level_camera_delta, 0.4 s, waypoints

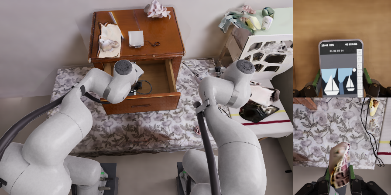R 345 844 465, -2 99 17, 99 0 14, 36. L -108 864 529, -4 96 29, 100 3 7, 77. Camera 1187, -1 87 48, 100 1 0

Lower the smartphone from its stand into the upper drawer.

R500500500500500500465 L493520503498498497460
